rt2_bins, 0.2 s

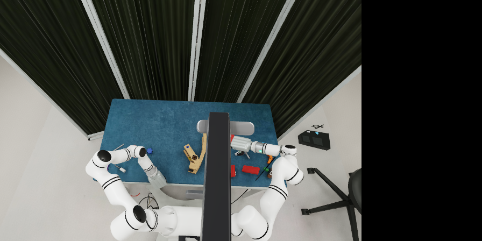R 395 -263 131, -26 10 -96, 40 92 -1, 44, tips -10 70 133, -8 135 140, -15 90 84, -33 89 79, -52 94 76. L 238 216 52, 39 29 -87, -70 -52 -49, 44, tips -7 60 136, -5 125 144, 5 84 86, 23 85 82, 42 91 79. Camera -11 51 1268, 48 1 -88, 4 -100 1

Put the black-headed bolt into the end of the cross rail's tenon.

0 128 128 128 128 128 128 132 128 128 128 128 128 128 128 128 128 128 128 128 128 128 128 143 140 124 128 127 129 152 128 128 128 128 128 128 128 128 128 128 128 128 128 128 128
